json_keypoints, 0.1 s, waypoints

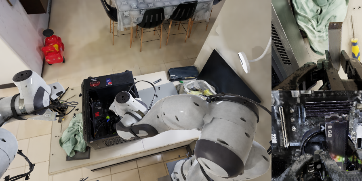R 343 -17 112, 0 -1 -100, -100 0 0, 33. L 431 331 258, 0 -1 -100, 28 96 -1, 21. Camera 4 0 1041, 52 -12 -85, -22 -98 0
{"right": {"points": [343.8, -16.7, 232.2, 369.8, -17.4, 112.1, 316.5, -17.5, 112.3]}, "left": {"points": [431.8, 332.0, 378.2, 437.3, 351.0, 258.1, 425.7, 311.8, 258.3]}}

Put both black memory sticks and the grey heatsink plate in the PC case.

{"right": {"points": [343.5, -16.9, 229.6, 376.4, -17.4, 109.5, 309.9, -17.4, 109.7]}, "left": {"points": [431.4, 332.1, 378.7, 434.5, 341.0, 258.6, 428.8, 321.8, 258.7]}}
